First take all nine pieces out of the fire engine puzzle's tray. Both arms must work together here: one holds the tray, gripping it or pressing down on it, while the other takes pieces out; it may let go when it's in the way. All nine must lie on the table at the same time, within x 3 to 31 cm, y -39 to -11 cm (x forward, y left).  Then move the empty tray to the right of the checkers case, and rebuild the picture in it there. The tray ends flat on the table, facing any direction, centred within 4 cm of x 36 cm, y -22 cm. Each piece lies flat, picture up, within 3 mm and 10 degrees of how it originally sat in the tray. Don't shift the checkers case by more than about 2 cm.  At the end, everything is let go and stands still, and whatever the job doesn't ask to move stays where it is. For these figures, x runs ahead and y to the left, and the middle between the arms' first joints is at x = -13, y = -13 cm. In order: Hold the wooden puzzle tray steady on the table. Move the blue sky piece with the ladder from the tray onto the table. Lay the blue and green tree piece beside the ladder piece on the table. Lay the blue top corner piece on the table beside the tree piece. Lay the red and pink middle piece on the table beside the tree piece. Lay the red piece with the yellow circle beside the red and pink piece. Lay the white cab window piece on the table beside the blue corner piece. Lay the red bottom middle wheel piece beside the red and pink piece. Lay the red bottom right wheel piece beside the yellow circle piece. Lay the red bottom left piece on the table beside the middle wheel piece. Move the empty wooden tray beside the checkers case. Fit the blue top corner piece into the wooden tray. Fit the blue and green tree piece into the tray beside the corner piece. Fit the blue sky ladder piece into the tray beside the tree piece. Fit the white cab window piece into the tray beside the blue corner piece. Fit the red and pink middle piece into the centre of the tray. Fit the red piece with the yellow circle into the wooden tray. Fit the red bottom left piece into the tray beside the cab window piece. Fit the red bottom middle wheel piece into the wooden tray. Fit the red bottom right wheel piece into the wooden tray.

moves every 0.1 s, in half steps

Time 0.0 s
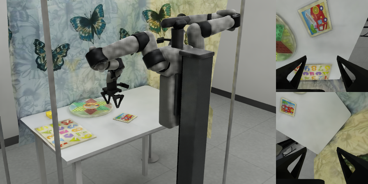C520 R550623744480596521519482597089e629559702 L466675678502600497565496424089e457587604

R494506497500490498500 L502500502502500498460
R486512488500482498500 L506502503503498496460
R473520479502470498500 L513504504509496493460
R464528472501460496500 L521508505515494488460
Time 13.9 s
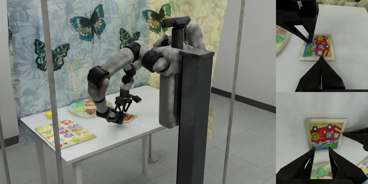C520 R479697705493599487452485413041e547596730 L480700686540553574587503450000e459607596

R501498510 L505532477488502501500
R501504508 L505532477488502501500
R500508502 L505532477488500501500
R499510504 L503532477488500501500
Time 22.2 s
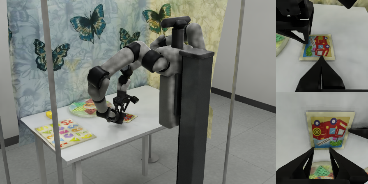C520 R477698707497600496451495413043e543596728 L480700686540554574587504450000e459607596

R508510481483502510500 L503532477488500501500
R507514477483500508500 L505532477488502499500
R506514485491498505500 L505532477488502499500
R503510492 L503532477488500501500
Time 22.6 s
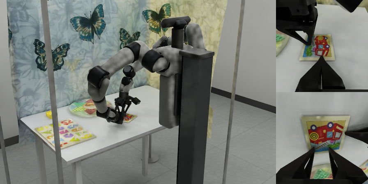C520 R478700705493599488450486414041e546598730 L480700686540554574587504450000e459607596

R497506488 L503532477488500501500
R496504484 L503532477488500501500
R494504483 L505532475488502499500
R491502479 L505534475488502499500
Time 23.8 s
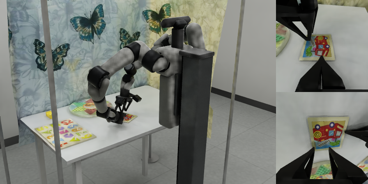C520 R480696707492599488450486414041e548595731 L480700686540554574587504450000e459607596

R499500494 L503532477488502501500
R499506492 L505532477488502499500
R499504492 L503532477488500501500
R499506492 L503532477488500501500
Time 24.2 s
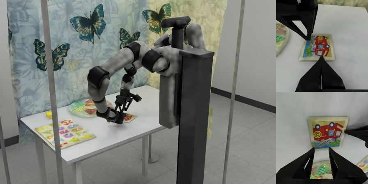C520 R480696706492599488450485414041e548595731 L480700686540554574587504450000e459607596

R497510492 L503532477488500501500
R497508494 L505532477488502501500
R497504492 L505532477488502499500
R497502492 L505532475488500501500
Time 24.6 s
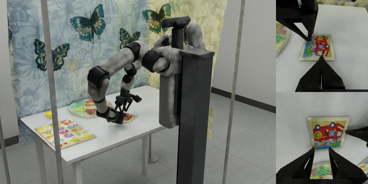C520 R480697707492599488450485415041e548595731 L480700686540554574587504450000e459607596

R497502492 L503532477488500501500
R497502492 L503532475488502499500
R497500494 L505532475488502499500
L503532477488500501500
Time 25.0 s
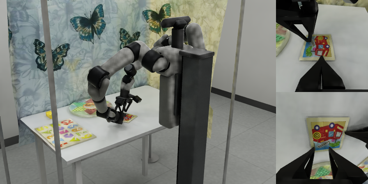C520 R479698706492599488451485414041e548596731 L480700686540554574587504450000e459607596

L503532477488500501500
L503532477488500501500
R500502498 L503532475488500501500
R500506498 L505532477488500499500
R500508500 L505532475488502499500
R500510500 L505532475488500501500
R500510500 L503532477488500501500
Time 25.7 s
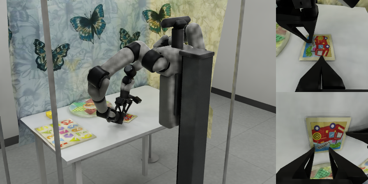C520 R479699706492599487451485414041e548597731 L480700686540554574587504450000e459607596

R500510500 L505532477488502499500
R498510500 L505532475488502499500
R500512500 L503532477488500501500
R500508500 L503532477488500501500
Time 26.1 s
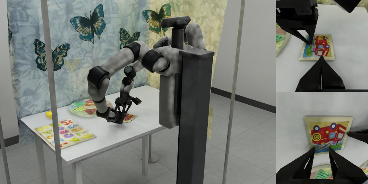C520 R479701706492599487452485414041e547598730 L480700686540554574587504450000e459607596

R502504500 L503532477488500501500
R500504500 L503534475488500499500
R500502498 L505532475488502499500
R500502496 L503532477488500501500
R500502496 L503532477488500501500
R499502494 L503532477488500501500
R499502494 L505532475488502499500
R499502494 L503534475488502499500
R499502494 L503532477488500501500
R499502494 L503532477488500501500
R500502496 L503532477488500501500
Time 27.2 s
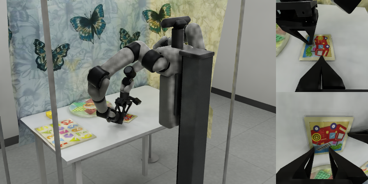C520 R479701706492599488452485414041e547598730 L480700686540554574587503450000e459607596

R500502496 L505532475488500501500
R500502496 L505532475488500501500
R500500496 L505532475488500499500
R500496496 L505532475488500499500
R498494496 L505532477488500501500
R498492500 L503532475488500501500
R496488500 L503532475488502499500
R496486499 L503532475488502499500
R498488496 L503532477488500501500
R498490496 L503532477488500501500
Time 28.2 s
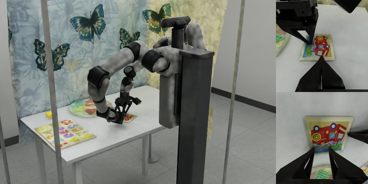C520 R479701706493599488451486414041e547598730 L480700686540554574587503450000e459607596

R500492496 L503532475488500501500
R498492498 L505532475488500501500
R498492498 L505532475488500501500
R500494498 L505532475488500499500
R502496498 L503532475488502499500
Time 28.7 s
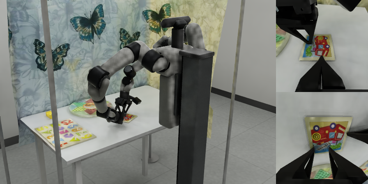C520 R479700706493599488451486414041e547597730 L480700686540554574587504450000e459607596

L505532475488500499500
L503534475488500501500
L503532477488500501500
R496500500 L503532475488500499500
R494500503 L505532475488502499500
R489498505 L503532475488500501500
R485496506 L503532477488500501500
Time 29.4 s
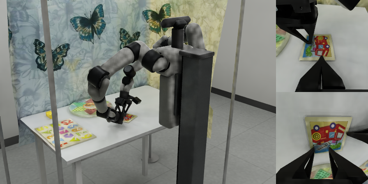C520 R479700706493599488452486414041e547597730 L480700686540554574587504450000e459607596

R483496506 L503532477488500501500
R485496506 L505532475488502499500
R488498503 L505532475488502499500
R492498503 L503532477488500501500
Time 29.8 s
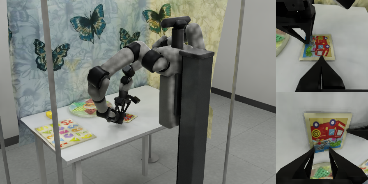C520 R477699707493599488452486414041e546597730 L480700686540554574587504450000e459607596

R495500507 L503532477488500501500
R497500512 L503532475488500501500
R500498516 L503532475488500499500
R502498516 L505532475488502499500
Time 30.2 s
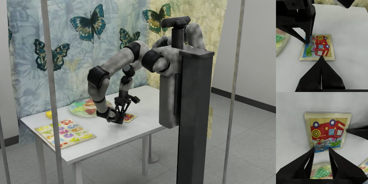C520 R477699707493599487452485414041e545597729 L480700686540554574587504450000e459607596

R500498514515502492507 L503532477488500501500
R499498512530502484507 L503532477488500501500
R493496507523500489500 L503532475488500501500
R493498505510498497500 L503532475488502499500
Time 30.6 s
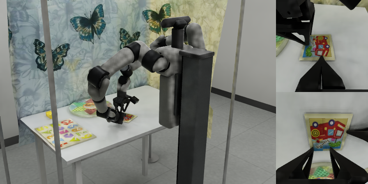C520 R477698705499600497451497413047e543596728 L480700686540554574587504450000e459607596

R502502516 L505532475488502499500
R502502518 L503532475488500501500
R502502518 L503532477488500501500
R502504518 L503532475488500501500
R504504516 L503532475488500499500
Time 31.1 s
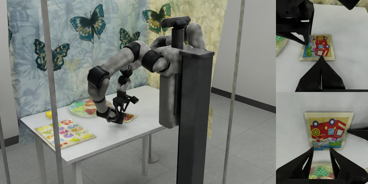C520 R477698706499600498451498413047e542596727 L480700686540554574587504450000e459607596

R503502510 L505534475488500499500
L503532475488500501500
L503532475488500501500
L503532475488502501500
L505532475488502501500
R499510504502502500500 L503532475488500501500
R497518506502504498500 L503532475488500501500
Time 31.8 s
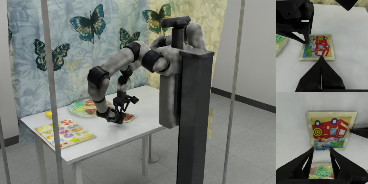C520 R477699708500600500450500413047e542596727 L480700686540554574587504450000e459607596

R495516505 L503532475488500501500
R497514492 L505532475488500499500
R495512489 L505532475488502499500
R497508494 L505532475488500501500
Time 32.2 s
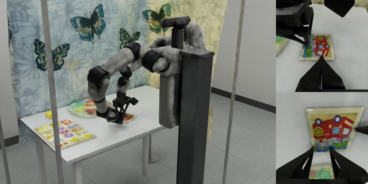C520 R477701709501600501449501414047e541598727 L480700686540554574587503450000e459607596

R498504496 L503532477488500501500
R498504496500500500475 L503532475488502501500
R498504496500500500475 L505534475488500499500
R500504498500500500486 L503532475488500501500
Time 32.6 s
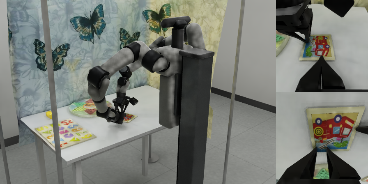C520 R477701709501600501449502414028e541598727 L480700686540553574587504450000e459607596

R499504494498500502495 L503532475488500501500
R499504494498500502495 L505532475488502499500
R500504496500500500495 L505532475488500499500
R498492496500500500505 L503532477488500501500
R500480496 L503532477488500501500
R498484496 L503532475488502501500
R498490496 L505532475488502501500
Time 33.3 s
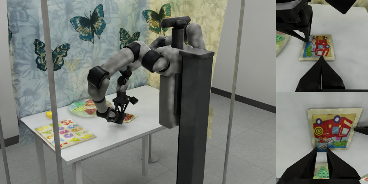C520 R477700709501600502450502414028e541597727 L480700686540553574587504450000e459607596

R498496496 L503532475488500501500
R498496496 L503532475488500501500
R500496496 L505532475488500499500
R500496496 L505532475488500499500
L503532475488500501500
L503532475488500501500
